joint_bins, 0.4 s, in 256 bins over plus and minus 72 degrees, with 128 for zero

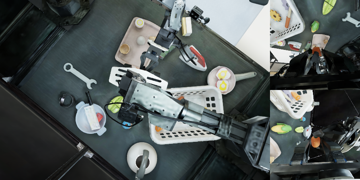R joints 15 21 -2 -66 84 17, 72 1 211, 89 21 -41, 39 13 91, 30. L joints 18 23 -27 -18 92 -98, 70 0 212, -28 -11 -95, 39 -92 -1, 45. Camera 159 42 757, -7 -5 -100, -62 78 0

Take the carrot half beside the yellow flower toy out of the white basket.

128 128 128 129 128 128 0 128 128 129 128 128 128 255
